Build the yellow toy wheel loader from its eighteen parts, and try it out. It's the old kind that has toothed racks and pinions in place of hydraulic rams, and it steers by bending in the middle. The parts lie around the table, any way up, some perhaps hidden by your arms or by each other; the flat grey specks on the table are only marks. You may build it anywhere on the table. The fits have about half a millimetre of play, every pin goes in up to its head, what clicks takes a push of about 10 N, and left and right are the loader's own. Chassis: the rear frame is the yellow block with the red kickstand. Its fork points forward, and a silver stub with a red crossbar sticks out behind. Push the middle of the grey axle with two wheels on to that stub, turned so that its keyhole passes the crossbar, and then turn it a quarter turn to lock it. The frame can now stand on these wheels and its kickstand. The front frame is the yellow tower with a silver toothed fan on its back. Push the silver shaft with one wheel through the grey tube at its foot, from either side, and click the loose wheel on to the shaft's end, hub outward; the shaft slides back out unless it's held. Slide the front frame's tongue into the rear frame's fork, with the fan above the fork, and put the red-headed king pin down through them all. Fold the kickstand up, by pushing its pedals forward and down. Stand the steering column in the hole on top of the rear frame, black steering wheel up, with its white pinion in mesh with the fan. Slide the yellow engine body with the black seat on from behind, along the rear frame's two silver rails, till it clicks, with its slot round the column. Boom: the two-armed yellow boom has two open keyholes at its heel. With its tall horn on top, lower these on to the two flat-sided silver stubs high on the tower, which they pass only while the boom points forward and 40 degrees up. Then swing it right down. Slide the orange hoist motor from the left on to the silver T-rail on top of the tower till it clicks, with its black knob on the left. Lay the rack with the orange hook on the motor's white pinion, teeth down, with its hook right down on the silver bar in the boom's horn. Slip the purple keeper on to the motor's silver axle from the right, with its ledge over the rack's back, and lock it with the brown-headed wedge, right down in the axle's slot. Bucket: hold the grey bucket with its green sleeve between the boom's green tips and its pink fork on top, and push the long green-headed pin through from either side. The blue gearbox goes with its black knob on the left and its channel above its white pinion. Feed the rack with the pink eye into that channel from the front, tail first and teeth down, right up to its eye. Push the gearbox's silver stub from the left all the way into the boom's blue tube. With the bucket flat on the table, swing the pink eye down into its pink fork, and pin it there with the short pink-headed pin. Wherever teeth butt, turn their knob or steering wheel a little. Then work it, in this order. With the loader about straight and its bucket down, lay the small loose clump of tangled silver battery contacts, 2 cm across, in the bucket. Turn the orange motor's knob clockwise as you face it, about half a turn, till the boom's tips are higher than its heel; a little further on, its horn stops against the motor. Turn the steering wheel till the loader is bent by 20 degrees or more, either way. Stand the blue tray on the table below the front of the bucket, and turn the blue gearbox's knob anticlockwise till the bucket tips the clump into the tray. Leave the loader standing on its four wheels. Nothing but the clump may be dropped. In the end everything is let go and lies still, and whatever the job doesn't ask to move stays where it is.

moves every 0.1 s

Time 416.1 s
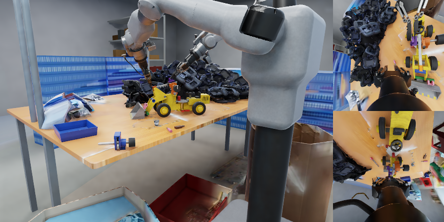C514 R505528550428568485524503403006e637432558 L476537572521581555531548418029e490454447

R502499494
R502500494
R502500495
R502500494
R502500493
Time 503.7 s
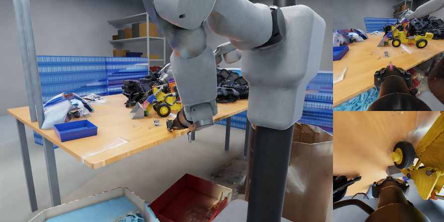C514 R458565552432557454538475411000e590493559 L501576471470550581594500534011e505475348

L500492500
L499479503501501498490
L497468506502501496490
L489471518503502494490
L483480527504503491490
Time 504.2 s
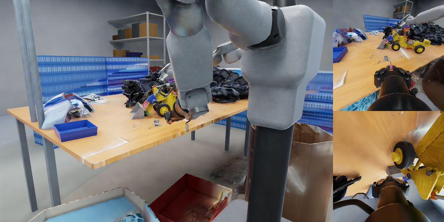C514 R458565552432557454538475411000e590493559 L500568475477552582594490532011e505466349

L478484528504503492490
L476488528504502493490
L475490530504502493490
L474491530504501493490
L473491531504501493490
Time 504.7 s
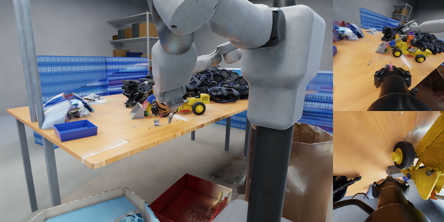C514 R458565552432557454538475411000e590493559 L491565489489551585593474527011e506480347

L474492532504501492490
L473491531504501493490
L474491531504501493490
L475491532504501492490e499557518
L478492527504501493490e498545519
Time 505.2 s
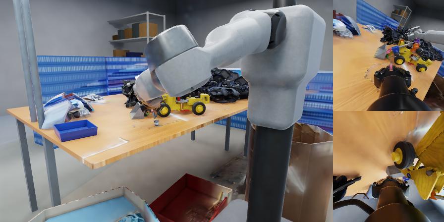C514 R458565552432557454538475411000e590493559 L481563504500548588588459523011e506506352

L481493524504500495490
L485496520503500496490
L491497518502501496490
L492498514501501496490
L494498508e492498508
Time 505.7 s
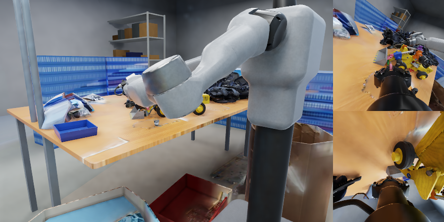C514 R458565552432557454538475411000e590493559 L476561513504544590585451520011e504518360

L496499507e492494505
L497500507
L498499508
L498499508
L498500508
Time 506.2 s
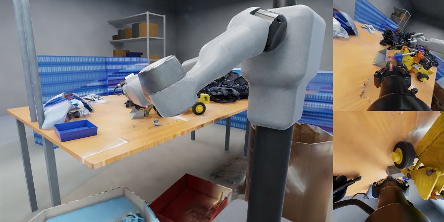C514 R458565552432557454538475411000e590493559 L475561516505544590585451520011e501518363

L498500508e493496506
L499500505e493492503
hold
hold
hold
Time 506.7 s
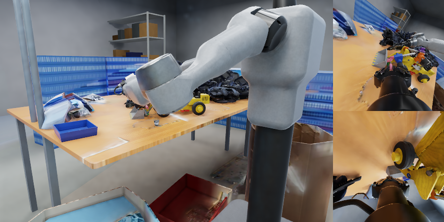C514 R458565552432557454538475411000e590493559 L475561518505544590585451520011e500517365

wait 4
L500497502502500498490
L501495504504501497490
L501497503503501498490
hold
hold
